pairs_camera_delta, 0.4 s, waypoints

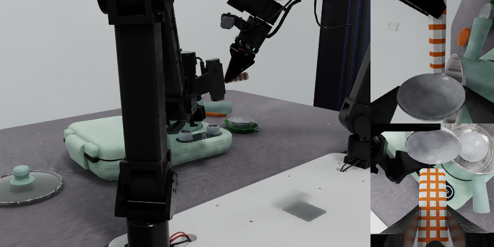R 102 -109 943, -48 83 29, 11 -27 95, 33. L 10 -95 953, 12 -25 96, 17 96 23, 77. Camera 361, 0 -96 -27

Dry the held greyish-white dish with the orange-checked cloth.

R: position x=-30 y=+0 z=+0 rotation rx=+0.2 ry=+0.1 rz=+0.3 grip=-12 | L: position x=+1 y=+0 z=-1 rotation rx=-0.5 ry=-0.2 rz=+0.4 grip=-12
